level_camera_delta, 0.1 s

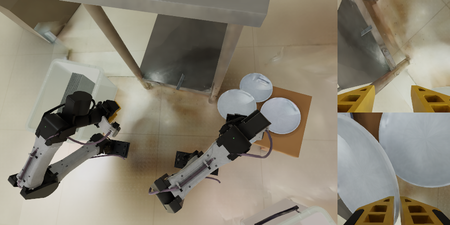R 160 729 130, 16 89 43, -14 45 -88, 4. L -315 691 180, 45 82 36, -62 58 -53, 36. Camera 1126, -13 96 23, 99 14 0

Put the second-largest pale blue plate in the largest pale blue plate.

R543490499504509498496 L500500500500500500499
